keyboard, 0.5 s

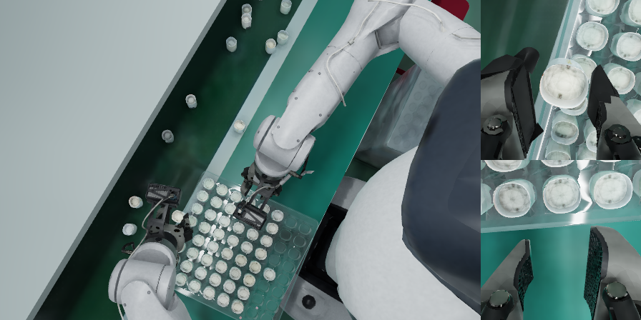R 38 917 85, -18 93 -31, -87 -1 49, 34. L -147 881 23, 8 86 50, 99 0 -16, 29. Camera 1011, 0 98 18, 100 0 0

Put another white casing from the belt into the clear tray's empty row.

R> a24 f10 w132 e7 l1 x1 L> d46 s38 x29
